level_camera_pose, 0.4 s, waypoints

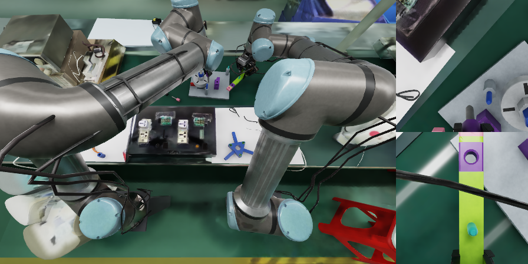R 260 674 631, 0 100 0, -73 0 68, 23. L 48 552 535, 30 95 0, -63 19 75, 21. Camera 753, 0 93 38, 100 0 0
R565668408500600500427500568023 L512638384530595500437519575021

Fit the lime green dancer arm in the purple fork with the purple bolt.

R555668397500600500467500595000 L512638384530595500436520575000
